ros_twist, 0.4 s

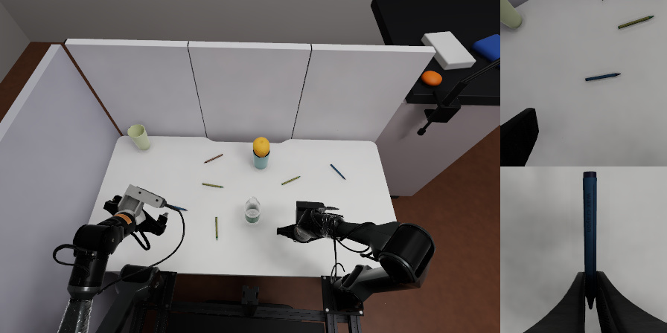R 165 -172 80, 12 -3 -99, -5 -100 3, 7. L 167 291 288, 62 -6 -78, -33 -92 -19, 100. Camera -115 -3 1005, 52 1 -86, 3 -100 1

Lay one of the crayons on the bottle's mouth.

right_twist: {linear: {x: 0.034, y: 0.051, z: 0.100}, angular: {x: -0.06, y: -0.10, z: 0.48}}
right_gripper: {position: 0.000}
left_twist: {linear: {x: 0.131, y: -0.038, z: -0.014}, angular: {x: 0.28, y: 0.26, z: -0.54}}
left_gripper: {position: 0.100}
